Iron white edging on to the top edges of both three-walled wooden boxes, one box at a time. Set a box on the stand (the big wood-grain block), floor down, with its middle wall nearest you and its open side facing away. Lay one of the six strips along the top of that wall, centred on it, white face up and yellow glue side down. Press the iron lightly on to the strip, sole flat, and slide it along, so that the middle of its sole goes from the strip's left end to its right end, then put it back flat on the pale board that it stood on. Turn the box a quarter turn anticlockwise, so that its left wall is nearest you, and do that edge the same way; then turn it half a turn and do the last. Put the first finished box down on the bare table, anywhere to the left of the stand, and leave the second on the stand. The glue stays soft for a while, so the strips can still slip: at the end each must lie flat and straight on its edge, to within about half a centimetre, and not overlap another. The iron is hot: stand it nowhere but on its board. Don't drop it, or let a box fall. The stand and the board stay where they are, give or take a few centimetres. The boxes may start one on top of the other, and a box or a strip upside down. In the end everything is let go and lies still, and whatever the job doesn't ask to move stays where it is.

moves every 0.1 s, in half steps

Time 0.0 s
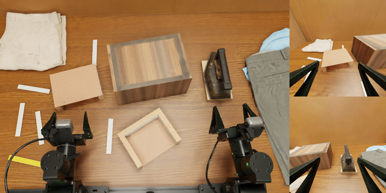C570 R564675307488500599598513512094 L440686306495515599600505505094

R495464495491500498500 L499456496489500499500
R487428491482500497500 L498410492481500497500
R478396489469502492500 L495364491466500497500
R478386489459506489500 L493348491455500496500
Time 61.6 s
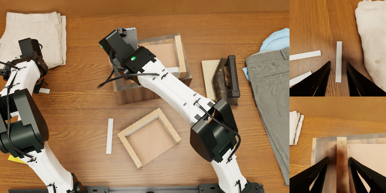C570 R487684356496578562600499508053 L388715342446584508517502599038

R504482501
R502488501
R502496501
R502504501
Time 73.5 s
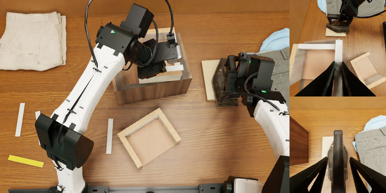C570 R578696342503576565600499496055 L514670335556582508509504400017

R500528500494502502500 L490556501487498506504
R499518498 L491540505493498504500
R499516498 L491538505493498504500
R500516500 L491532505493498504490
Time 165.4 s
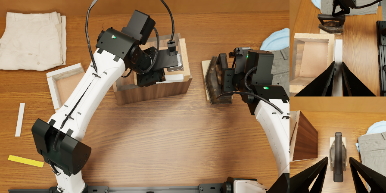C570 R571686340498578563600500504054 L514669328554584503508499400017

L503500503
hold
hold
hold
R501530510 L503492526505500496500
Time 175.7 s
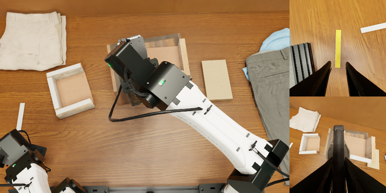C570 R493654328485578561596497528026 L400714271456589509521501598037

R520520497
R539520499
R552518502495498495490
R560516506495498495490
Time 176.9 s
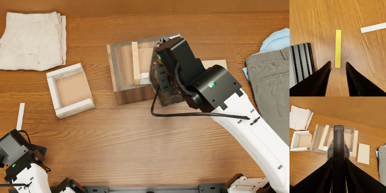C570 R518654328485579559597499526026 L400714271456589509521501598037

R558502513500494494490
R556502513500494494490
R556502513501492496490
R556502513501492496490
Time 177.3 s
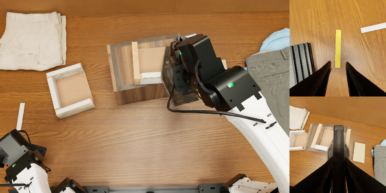C570 R528654328485579559597499525026 L400714271456589509521501598037

R553500512501492496490
R547500512501492496490
R528500511501490496490
R511500509501490496490
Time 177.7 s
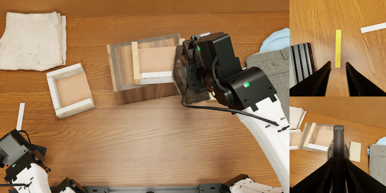C570 R535654329486579559597498525026 L400714271456589509521501598037

R500500508501490498490
R498500509499492498490
R498502509500492500490
R498500509500492500490
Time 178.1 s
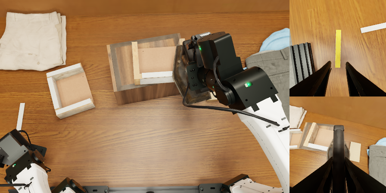C570 R535654329486579559596498526026 L400714271456589509521501598037

R498502509499494498490
R496502507
R496500507
R498502507
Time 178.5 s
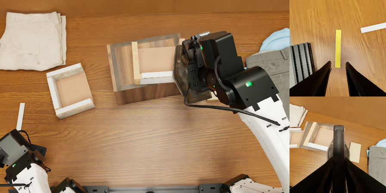C570 R535654329485579559596497528026 L400714271456589509521501598037

R494458510505500503490
R493414512510500506490
R509388504512500507490
R524364495519502509490
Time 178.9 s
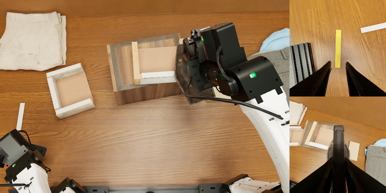C570 R537648329486582556596496529026 L400714271456589509521501598037

R534342497520506511490
R535336500517508510490
R546396516513512509490
R556462524511514509490
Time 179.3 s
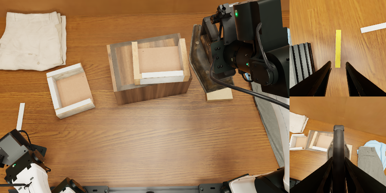C570 R546628329489578561597496523026 L400714271456589509521501598037

R560544523504514507490
R554592522502512506490
R544612510500508506490
R542610501500506508490
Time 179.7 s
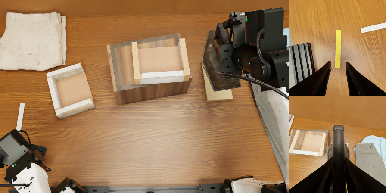C570 R557647336496580560599495514026 L400714271456589509521501598037

R541598505507506509490
R542588509511508509490
R541600511507508509490
R542612515502508508490
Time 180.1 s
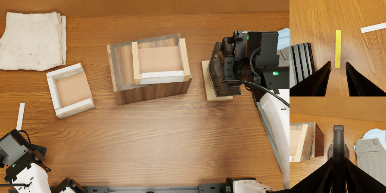C570 R567670340499580560600496507026 L400714271456589509521501598037

R528600511502506508490
R517586510503504510490
R500564506503500510490
R491546505503498510490
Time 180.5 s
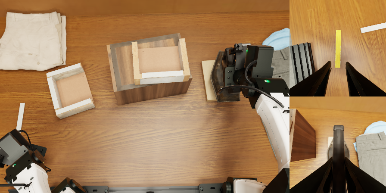C570 R573686340502581559600496504026 L400714271456589509521501598037

R486520502505498509490
R485500506507498509490
R487490506507498509490
R488486508507498509490
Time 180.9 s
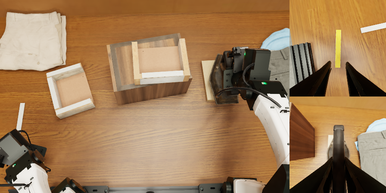C570 R572689340501581559600496504026 L400714271456589509521501598037

R487486506507498509490
R488486508507498509490
R487488506506500507490
R491490505505500505490
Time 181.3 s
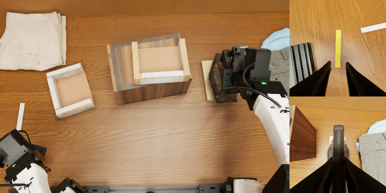C570 R572688341499580560600498505026 L400714271456589509521501598037

R494492502
R496494499
R497494497
R498494499
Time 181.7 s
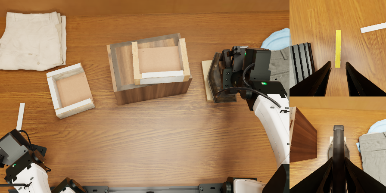C570 R571688341498580560600499504026 L400714271456589509521501598037

R500492500
R500492500
R500492500
R500492500
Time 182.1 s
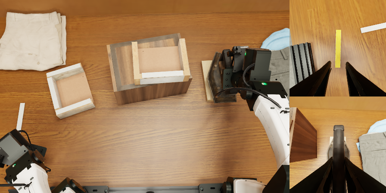C570 R571688341498580561600499504026 L400714271456589509521501598037

R500494500
hold
hold
hold
R500522500
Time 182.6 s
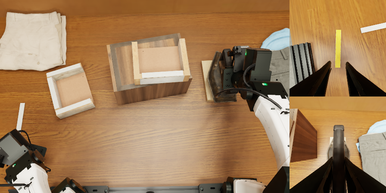C570 R571687341498579561600499504026 L400714271456589509521501598037

R500544500
R501556498496500501490
R500558494490500501490
R499558498488500501490
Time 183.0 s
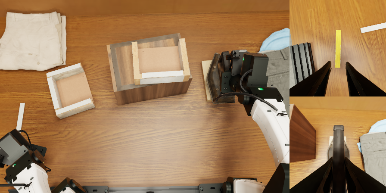C570 R571692341498578563600499504026 L400714271456589509521501598037

R499560502488500501490
R501564502488500501490
R499568498485500500490
R501556496485500500490
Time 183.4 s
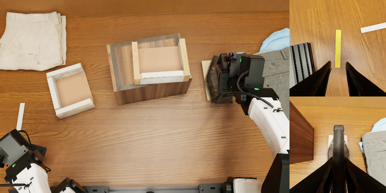C570 R571697342498579562600499504026 L400714271456589509521501598037

R501544496488500501490
R501532496492500500490
R499530498492500500490
R499530496490500501490
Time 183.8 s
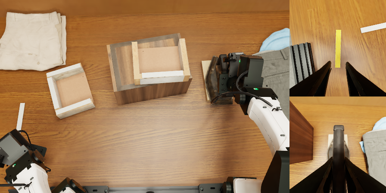C570 R571698342498579561600499504026 L400714271456589509521501598037

R501530496490500501490
R501530496490500501490
R501530496492500500490
R498526494490500501490
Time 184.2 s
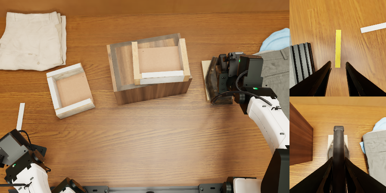C570 R571698343498579562600499504026 L400714271456589509521501598037

R499526490490500501490
R500524492490500501490
R499524490491500498490
R499524490491500498490
R501524487491500498490
R501524489491500498490
R502514491491500498529
R500506494491500498529
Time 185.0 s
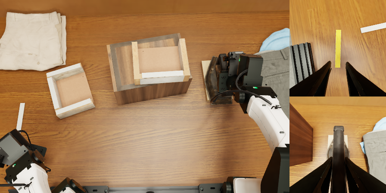C570 R571699343498579561600500504042 L400714271456589509521501598037

R500506494491498498522
R502502493
R502448499504500499500
R502394506512500499500
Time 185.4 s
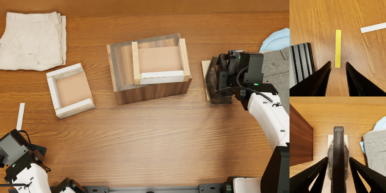C570 R571696343498580560600500504054 L400714271456589509521501598037

R496364493516500498500
R490360472514498498500
R458386475502500499500
R429406493494500500500
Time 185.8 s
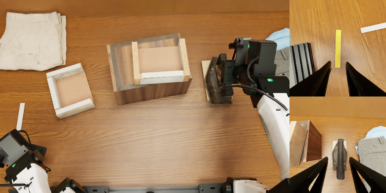C570 R566674342496578563600500507054 L400714271456589509521501598037

R416404505492502500500
R421406508491508498500
R425402507493510498500
R426398508495512497500
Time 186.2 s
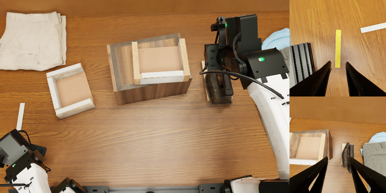C570 R550656343493581559600501510054 L400714271456589509521501598037

R418408511497512497500
R409420515498512499500
R395464519499512498500
R386498524504512499500
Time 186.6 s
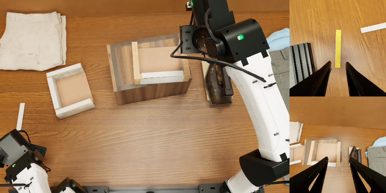C570 R530643347492580560599502510054 L400714271456589509521501598037

R388558517498512494500
R397600512493512490500
R401600517500512492500
R402596519502512491500
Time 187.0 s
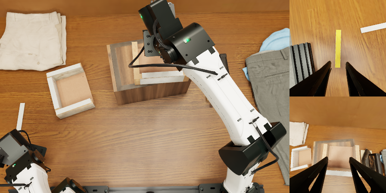C570 R507653351491579561599503510054 L400714271456589509521501598037

R406574520505512495500
R410556521510512497500
R440548515507510494500
R469554502501510489500
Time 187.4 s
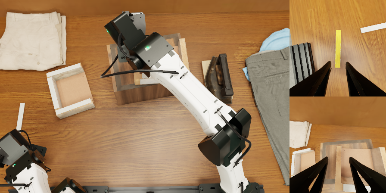C570 R491665354492577563600503509054 L400714271456589509521500598037

R496540501499508488500
R507524502500508492500
R512514499500506492500
R512510499500506494500
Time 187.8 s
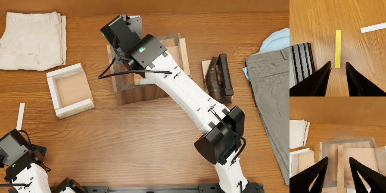C570 R490667354494578562600502508054 L400714271456589509521500598037

R512510497500504492500
R512510497500504492500
R510510497500504494500
R507512496498502494500
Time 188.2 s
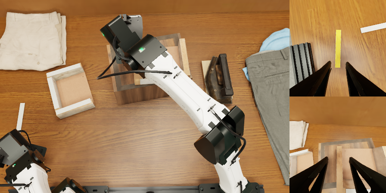C570 R491667355496577564600500506054 L400714271456589509521500598037

R505512495
R503512495
R503512495
R501510496
